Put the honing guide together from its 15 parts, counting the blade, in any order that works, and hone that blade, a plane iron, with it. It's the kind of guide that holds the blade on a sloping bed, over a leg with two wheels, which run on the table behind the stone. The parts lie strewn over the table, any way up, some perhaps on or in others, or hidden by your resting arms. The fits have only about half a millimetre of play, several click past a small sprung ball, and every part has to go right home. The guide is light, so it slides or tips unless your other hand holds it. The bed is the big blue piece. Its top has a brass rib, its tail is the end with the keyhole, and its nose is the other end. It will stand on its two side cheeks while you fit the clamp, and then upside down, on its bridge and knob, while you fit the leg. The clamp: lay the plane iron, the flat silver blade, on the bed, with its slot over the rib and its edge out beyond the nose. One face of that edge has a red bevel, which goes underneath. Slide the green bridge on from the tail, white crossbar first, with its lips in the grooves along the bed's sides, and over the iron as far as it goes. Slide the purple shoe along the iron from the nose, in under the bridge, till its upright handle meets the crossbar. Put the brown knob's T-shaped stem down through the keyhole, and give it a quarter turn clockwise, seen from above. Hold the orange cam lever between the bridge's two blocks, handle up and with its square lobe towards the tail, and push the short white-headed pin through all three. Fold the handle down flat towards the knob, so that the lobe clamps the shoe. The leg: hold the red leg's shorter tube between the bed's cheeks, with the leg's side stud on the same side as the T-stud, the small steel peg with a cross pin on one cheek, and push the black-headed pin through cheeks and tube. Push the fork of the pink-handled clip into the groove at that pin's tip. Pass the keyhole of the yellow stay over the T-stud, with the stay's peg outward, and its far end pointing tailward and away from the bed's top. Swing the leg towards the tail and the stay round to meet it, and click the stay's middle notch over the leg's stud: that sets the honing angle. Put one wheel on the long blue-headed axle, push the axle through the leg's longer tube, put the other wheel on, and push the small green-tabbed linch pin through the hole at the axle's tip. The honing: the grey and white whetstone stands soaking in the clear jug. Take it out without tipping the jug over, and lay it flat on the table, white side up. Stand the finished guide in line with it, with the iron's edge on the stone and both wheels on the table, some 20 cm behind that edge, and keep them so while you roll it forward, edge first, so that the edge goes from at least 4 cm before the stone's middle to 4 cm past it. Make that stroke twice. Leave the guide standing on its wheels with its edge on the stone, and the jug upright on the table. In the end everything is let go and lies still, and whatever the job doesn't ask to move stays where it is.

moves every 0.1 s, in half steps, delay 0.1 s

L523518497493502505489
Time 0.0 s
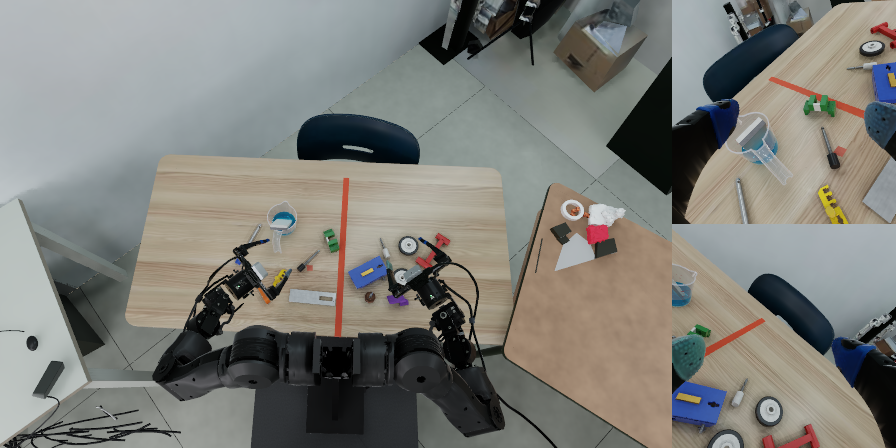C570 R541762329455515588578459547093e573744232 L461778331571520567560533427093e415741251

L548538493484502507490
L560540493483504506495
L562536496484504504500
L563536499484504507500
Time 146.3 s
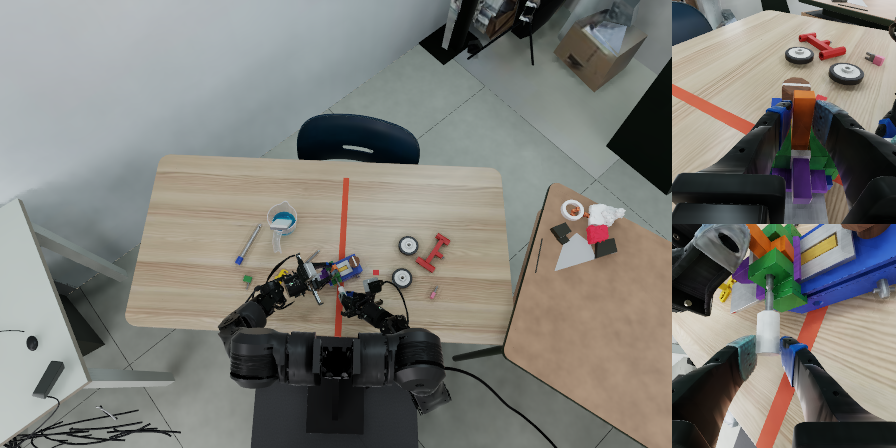C570 R502819312432548555570564532015e552763242 L499809330589513543543499410014e439761276

L496500500
L496502500
hold
hold
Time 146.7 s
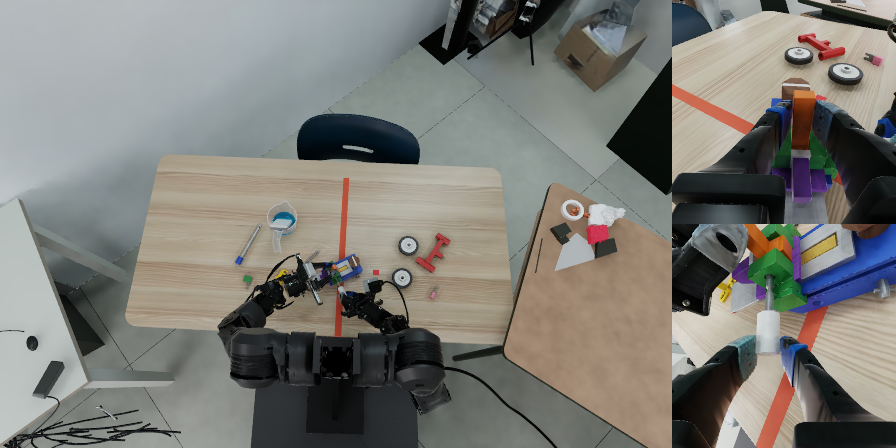C570 R502819312432548555570564532015e552763242 L498809330590513542543499410014e439761276

hold
L496502500502498501490
L492504498506496501490
L493504496
L495504497
L498504499
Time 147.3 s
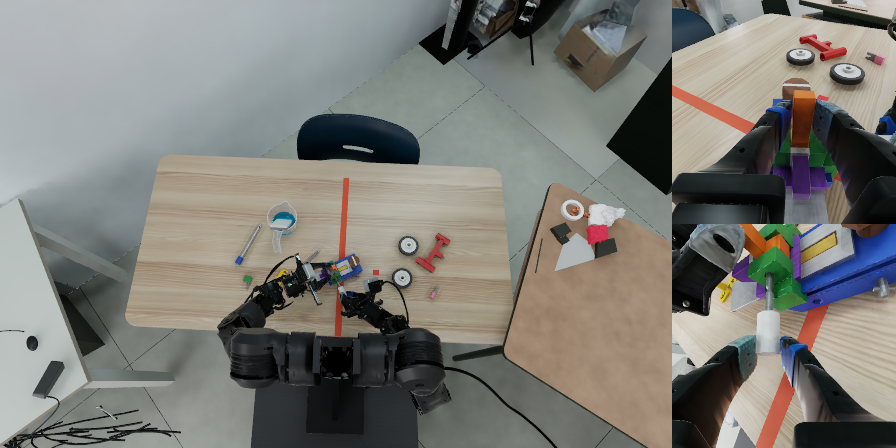C570 R502819312432548555570564532015e552763242 L498809330589512543543502410014e439761276

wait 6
L502500501498502499490
L507496504
L507496504
L505496503
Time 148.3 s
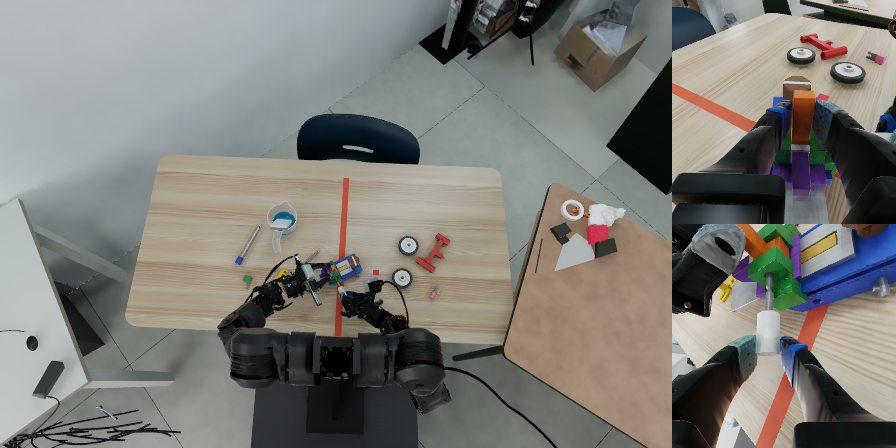C570 R502819312432548555570564532015e552763242 L497809329589512544544502410014e439761276

L503496502
L503496502
L503496502
L503496502
L502496504
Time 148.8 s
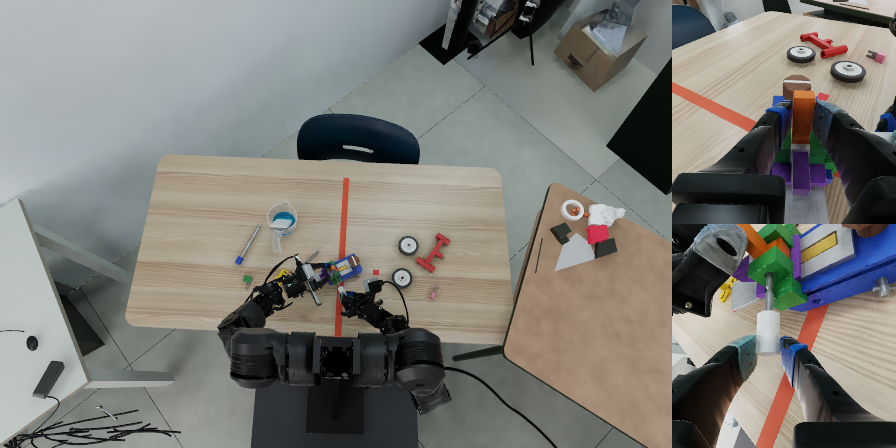C570 R502819312432548555570564532015e552763242 L497810329589513544544502410014e439761276

L502496501
hold
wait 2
R499496506
R498494511502502501490
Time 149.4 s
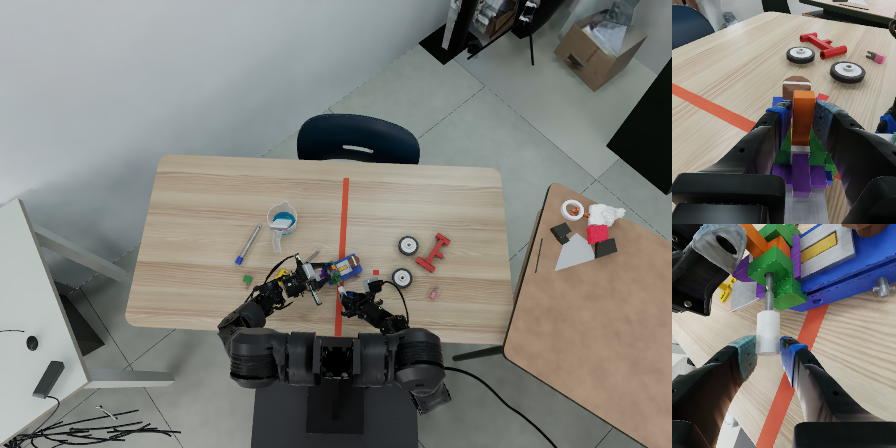C570 R502819312432548555570564532015e552763242 L498809330589513543543501410014e439761276

R500492516503504502490
R495494516
R493494519
R494494518
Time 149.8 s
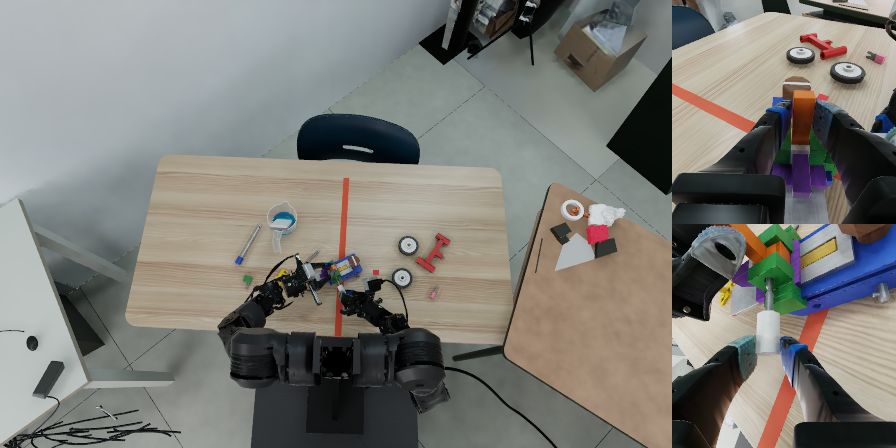C570 R502819313432548555570564531015e552764243 L498809330589513543543501410014e439761276

R496494519
R495494520
R495494520
R495494520
